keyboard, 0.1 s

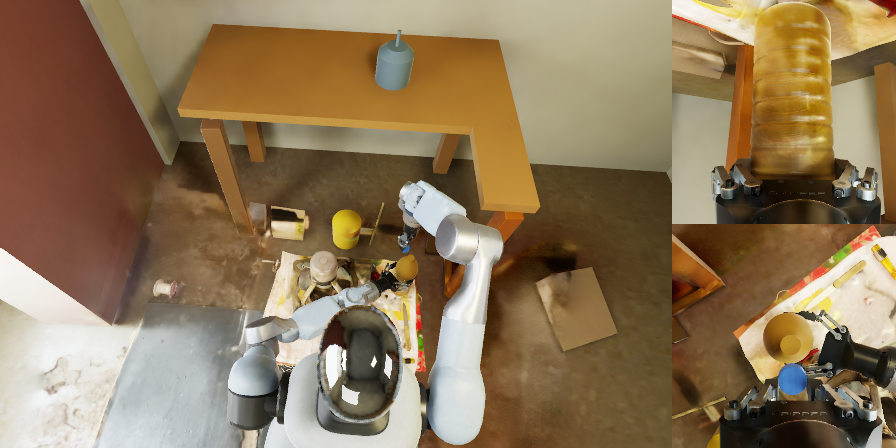R 265 1254 706, -1 100 -1, -63 -1 -78, 30. L 303 1413 692, 79 25 56, -58 0 81, 80. Camera 1568, 1 84 54, 100 -1 0

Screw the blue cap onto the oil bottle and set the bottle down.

R> d2 s1 x30 L> x41
